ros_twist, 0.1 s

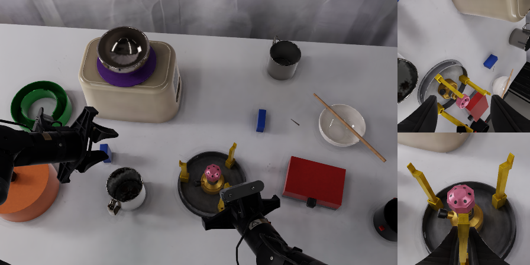R 278 -37 120, 69 39 -61, 39 -91 -14, 8. L 338 219 209, 41 -58 -71, 62 -39 68, 48. Camera 5 6 981, 43 3 -90, 7 -100 0

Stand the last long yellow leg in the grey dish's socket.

right_twist: {linear: {x: -0.008, y: -0.008, z: -0.025}, angular: {x: 0.00, y: 0.00, z: 0.00}}
right_gripper: {position: 0.000}
left_twist: {linear: {x: 0.000, y: 0.000, z: 0.000}, angular: {x: 0.00, y: 0.00, z: 0.00}}
left_gripper: {position: 0.048}
